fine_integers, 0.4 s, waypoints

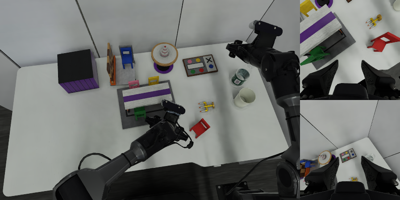R 476 -345 302, 71 -9 -70, -30 -94 -18, 62. L 281 -77 115, 29 -18 -94, -55 -84 -1, 67. Camera 109 12 860, 36 -4 -93, -12 -99 0
47612,-34512,30157,-28038,5381,-11904,6244,28080,-7743,11541,28830,-8656,5113,6683

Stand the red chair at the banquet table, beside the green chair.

47641,-34523,30148,-28050,5369,-11895,6298,25859,-17853,9752,25798,-14193,4512,6621
